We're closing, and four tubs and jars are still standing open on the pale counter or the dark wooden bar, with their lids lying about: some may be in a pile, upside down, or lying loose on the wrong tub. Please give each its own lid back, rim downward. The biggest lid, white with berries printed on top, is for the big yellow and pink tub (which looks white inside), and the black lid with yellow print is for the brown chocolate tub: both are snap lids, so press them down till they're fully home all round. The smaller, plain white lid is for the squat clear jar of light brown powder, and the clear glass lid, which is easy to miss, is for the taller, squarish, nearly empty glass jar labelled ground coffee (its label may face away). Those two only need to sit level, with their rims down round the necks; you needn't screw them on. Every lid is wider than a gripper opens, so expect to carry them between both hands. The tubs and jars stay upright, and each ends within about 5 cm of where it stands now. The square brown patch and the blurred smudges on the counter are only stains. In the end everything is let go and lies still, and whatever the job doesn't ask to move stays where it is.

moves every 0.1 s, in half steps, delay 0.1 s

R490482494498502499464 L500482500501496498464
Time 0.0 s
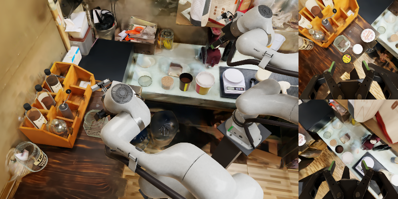C555 R595709497470586541578498562086e675670368 L454714385472589536579500561085e557668278

R480464490496502499464 L502462501501492496464
R446472472491506496467 L503470503501480492468
R419496461486510497476 L504492506503468488477
R395528450483512493485 L503526510503460486487
R394542447483514493494 L503538510506456485500
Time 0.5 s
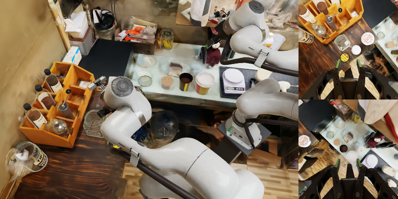C555 R580706489474590536582501557050e670664373 L455710386472590533563492577049e559666282

R392550447481514493500 L504550510505452483500
R391550448483514493500 L504550510507450481500
R394546452483514495500 L504546510507448481500
R397546451484514496500 L503544508507448481500
R401544452484512496500 L503544510505450481500
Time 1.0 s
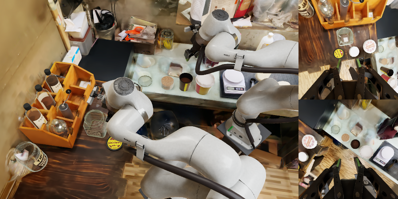C555 R553720475483596523589505545050e656652384 L457723388474593526519479596050e563663291

R403544453485512494500 L503542510505450481500
R404542455483512493500 L503542510507448483500
R405542456485512494500 L503540508507448483500
R407542457484512496500 L504540510507450481500
R408542455484514496500 L503542510505450481500
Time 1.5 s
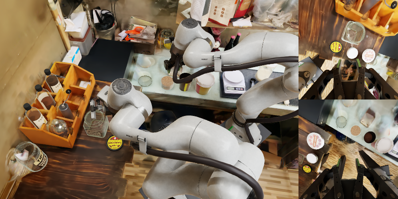C555 R529732462490599511594506535050e639645400 L458734389480596521469474591050e564660301

R405544456485514494500 L503542510505450481500
R405542458485512494500 L503540510507450481500
R404544455485512494500 L504540510507450481500
R404544455485512494500 L504544510505448481500
R399546451483512493500 L504546510505448481500
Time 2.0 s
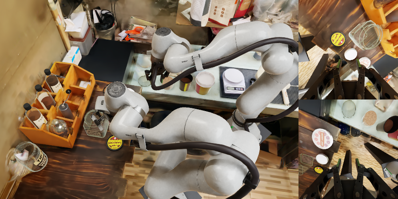C555 R505744450495600497597506523050e619646421 L459745391489598519426479564050e561656310

R396546452483512493500 L503546510507450483500
R394546452483514493500 L504546510507450483500
R391548448483514493500 L504548510507450481500
R392550447483514493500 L502550512507454481500
R391552450484514492500 L502552512507456483500e476484538
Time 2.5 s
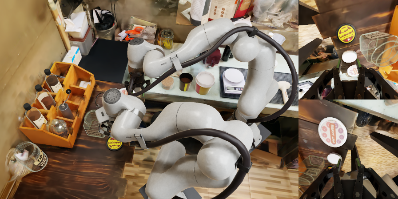C555 R476758434499598480600503508050e593661441 L460758394497597522402493518050e555651319

R405558458488510493500 L504558510505462487500e473484537
R419562466489508496500 L503562508504470491500
R449556478493506497500 L502558505502482494500
R468546487496504499500 L500550506501490496500
R486522497 L500526504
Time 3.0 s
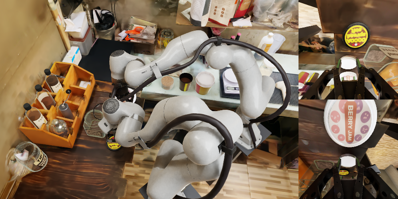C555 R461772427501596472600500502050e577677445 L461771395499597524400500498050e548648325

R494504500 L501510503
hold
hold
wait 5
R503522503 L502520505
R506544507 L506542511
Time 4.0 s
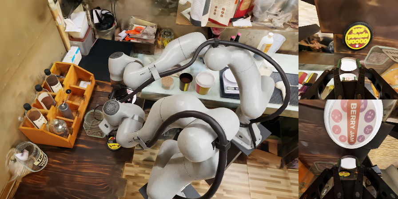C555 R461773428501596473600500502050e576679445 L461773395499597524400500498050e543646326

R503550503 L502550512
R499540497 L496540509
R498518495 L495518507
R498510493 L499510508
R497506492 L498504510
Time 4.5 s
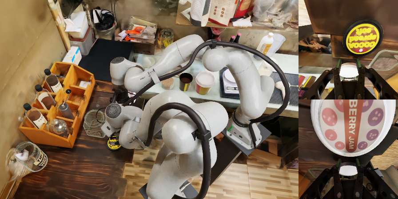C555 R461781427501596473600500502050e575681445 L462781397499597524400500498050e535644330

R498504488 L499504514
R498502482 L498502521
R501502477 L497500525
R500502485 L496500516
R501500487 L497500512
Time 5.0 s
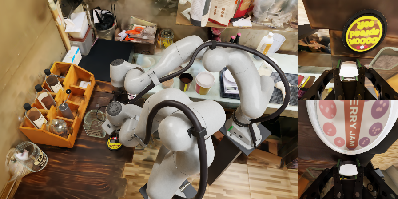C555 R461782425501596474600500502050e574680444 L462781400499597524400500498050e534644331

R501500487 L497498512
R501500487 L497498512
R501500487 L497498512
R501500487 L497498512
R501500487 L497498512
R501500487 L497498512
R500480489 L497478512
R500462489 L497460512
R504428491496502499500 L499426514
R504412491 L499408514503502499500
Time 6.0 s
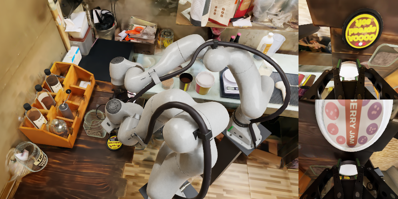C555 R461775426500597474600500501050e576677443 L462775401499597524400500498050e540646329

R506394496496504499500 L499388519503504499500
R507388498496506499500 L499382523503506499500
R509386506496508500500 L500380528501508498500
R510388508496508500500 L499382534501508498500
R513400527496514500500 L501392552501514498500
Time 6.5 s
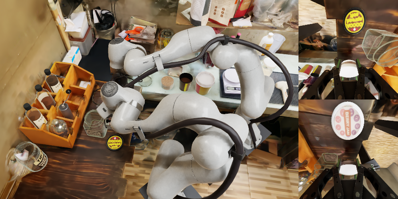C555 R463746431498597474600500495050e583669441 L462746406501597525400500504050e553650323

R518410542496520499500 L501402567500520500500
R525444568494528500500 L502436598500530500500
R527472584496534500500 L502466615499536497500
R528496593495538502500 L503492628499538497500
R524500591497538503500 L501494627498538499500
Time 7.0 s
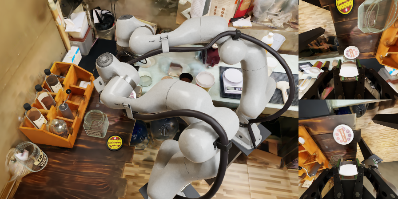C555 R470732453492596474595499468050e591662443 L462731429507597523405500531050e540646328

R524502587497536503500 L505496624500538500500
R522502586497536503500 L505496624501536498500
R520502585498536506500 L505496624499536497500
R520502585498536506500 L506496625498536499500
R521502583499536504500 L511496625498536499500
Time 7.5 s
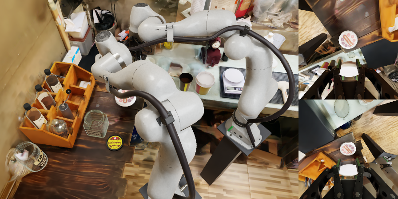C555 R478732479483596478579500438050e599658446 L463731459514597519421499562050e510646342

R519502583497536503500 L512498623498536499500
R523500578499538504500 L518496623498538499500
R527500578498540506500 L525496622499538497500
R554500558499542504500 L554496603498542499500
R574502540498544506500 L575496588498544499500
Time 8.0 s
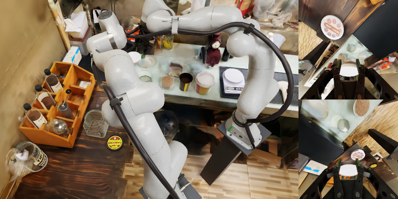C555 R489733501476596484551498414050e607654445 L468731488519597512448499586050e486659361

R594500513500542504500 L601496559498542499500
R600500499502540507500 L610498543498540499500
R601504488502538505500 L615502530498538499500
R601504490502538507500 L617502531498538499500
R599512490500538504500 L619512530499538497500
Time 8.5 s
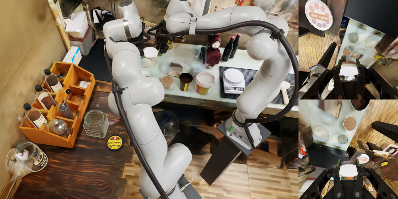C555 R519733503471596494516499401050e623645430 L494730499520598504483499599050e489669376

R595518493502538505500 L619520530499538497500
R576550493502532505500 L601554523499530497500e535530542
R556578494502524505500 L583582518498524499500e527528534
R529606498502516505500 L555610513499514497500
R514610501503510503500 L541618510499510497500
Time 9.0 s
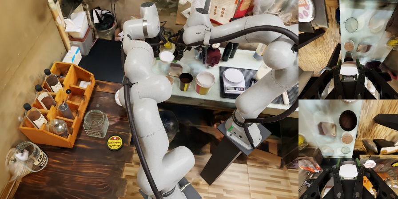C555 R541752502470595503489499401050e631643420 L517748504520598498510500600050e495677386

R502610501502506505500 L526620506501506498500
R500612500501506503500 L526618506501506498500
R499602502 L526608506
R497592501503504503500 L522600504500504500500
R492566503 L517576505e510522517
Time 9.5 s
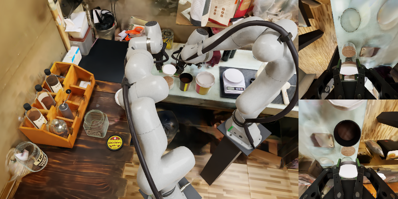C555 R545777502470595504485499401050e624644429 L520773505520598497514500599050e493683389

R493548502 L516558502e512516513
R487518501 L511528500
R487502501 L509512499
R485494500 L509504499
R487494499 L511504500
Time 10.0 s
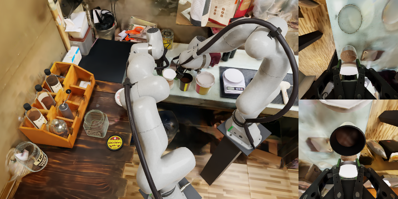C555 R545784502469595505485500401050e620646436 L521780505519598497514500599050e495686391

R487496499 L511506500
R487496499 L511506500
R487496499 L511506500
R487496499 L511506500
R492510499502500507500 L515518500501502503500
R495526496503500514500 L520532499503502510500
R494534498504500512500 L518540498503500508500
R489532500 L513538499
R480512501 L503522499
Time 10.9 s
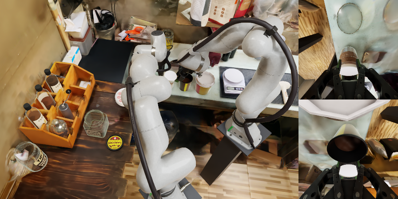C555 R546790501464593507484501401050e617648438 L522785505514599499515499599050e496686392

R482502502 L504514501
R480496503 L503508503
R475496503 L499506502
R476498501 L497508501
R478498502 L499508502
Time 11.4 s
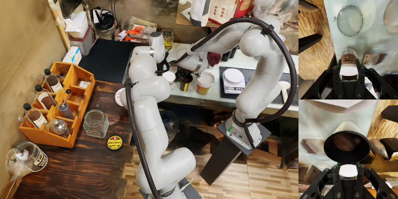C555 R544791502463593506484501401050e616649440 L520786505514599499515499599050e494687392

R482496502499500491500 L504514501496500488500
R483496500497500480500 L504522501495500479500
R485498500497500475500 L506528500494500472500
R487496501496500477500 L508526501496500473500
R488500502499500487500 L512516503498500484500
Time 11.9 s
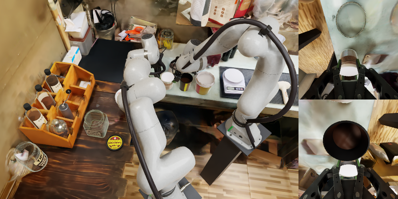C555 R543791502478597504484500401050e614649440 L519790505530595496515500599050e491691393

R488506502 L510514502500500494500
R491508501 L513512501
R489506500 L511512500
R489506500 L511512500
R489506500 L511512500
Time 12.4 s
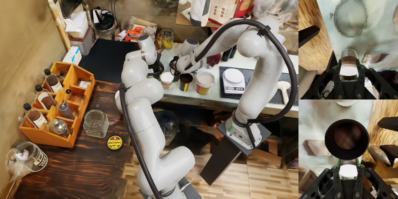C555 R543791502481598504484501401050e614649440 L519790506532595496515499599050e489694393

R489506500 L511512500
R489506500 L511512500
R489506500 L511512500
R489506500 L511512500
R501506498499500502525 L499510502498500499525
R512506496499500502525 L488510504498500499525
R515502495499498502523 L484504502498500499522
R514492497502498501514 L480494503500500500513
R498470495500496500506 L487476495500496500500
